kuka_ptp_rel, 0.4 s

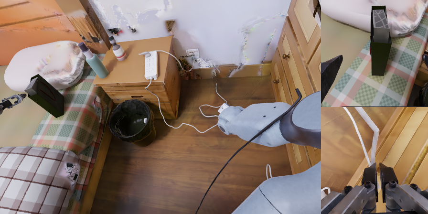R joints 72 38 -146 107 107 -39 33, 437 -543 360, 25 -53 -81, 38 -72 58, 5. L joints -84 -20 102 -96 -128 36 -40, 645 463 727, 83 17 -53, 20 -98 0, 101. Camera 75 -248 1186, 58 14 -81, -13 -96 -26

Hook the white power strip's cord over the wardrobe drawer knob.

R: PTP_REL {A1 1.87, A2 2.93, A3 -1.63, A4 3.41, A5 18.19, A6 10.12, A7 18.08}
R: GRIP(0.0)
L: GRIP(101.1)
